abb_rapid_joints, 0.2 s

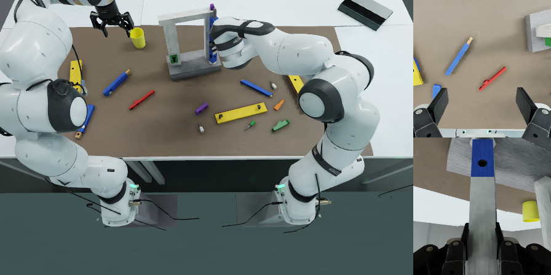R joints 14 14 24 -114 84 184 92, 631 -36 184, 62 48 -62, -61 79 0, 29. L joints -7 -4 -3 -102 1 99 -6, 545 358 304, 1 2 -100, -1 -100 -3, 88. Camera -226 3 1034, 40 0 -92, -1 -100 0
T_ROB_R: MoveAbsJ [14.1,14.3,24.0,-113.6,84.4,184.1,91.7], vmax, fine, tool0;
T_ROB_R: g_MoveTo 29.1;
T_ROB_L: MoveAbsJ [-7.1,-4.3,-3.1,-101.9,1.0,99.3,-5.6], vmax, fine, tool0;
T_ROB_L: g_MoveTo 87.7;

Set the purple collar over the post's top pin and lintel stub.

T_ROB_R: MoveAbsJ [14.3,14.4,23.8,-113.9,83.7,184.1,92.1], vmax, fine, tool0;
T_ROB_R: g_MoveTo 0.2;
T_ROB_L: MoveAbsJ [-8.3,-10.5,-5.4,-112.4,2.2,106.0,-12.9], vmax, fine, tool0;
T_ROB_L: g_MoveTo 87.8;
